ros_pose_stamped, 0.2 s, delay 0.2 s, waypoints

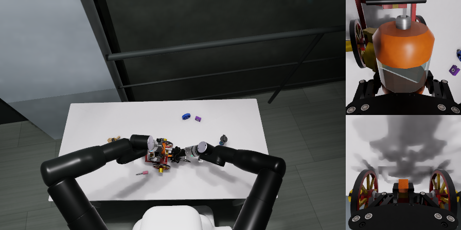R 423 -7 51, 11 70 -70, -99 16 0, 14. L 428 34 175, 20 -29 -94, 95 -15 26, 61. Camera 50 -2 1277, 46 -3 -89, -6 -100 0
right_pose: {position: {x: 0.4230, y: -0.0074, z: 0.0513}, orientation: {x: -0.598, y: 0.703, z: 0.250, w: 0.293}}
right_gripper: {position: 0.0137}
left_pose: {position: {x: 0.4278, y: 0.0337, z: 0.1748}, orientation: {x: 0.760, y: 0.625, z: -0.012, w: 0.178}}
left_gripper: {position: 0.0609}

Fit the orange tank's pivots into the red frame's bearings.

right_pose: {position: {x: 0.4229, y: -0.0079, z: 0.0512}, orientation: {x: -0.597, y: 0.703, z: 0.251, w: 0.293}}
right_gripper: {position: 0.0000}
left_pose: {position: {x: 0.4276, y: 0.0346, z: 0.1678}, orientation: {x: 0.757, y: 0.628, z: -0.013, w: 0.180}}
left_gripper: {position: 0.0444}
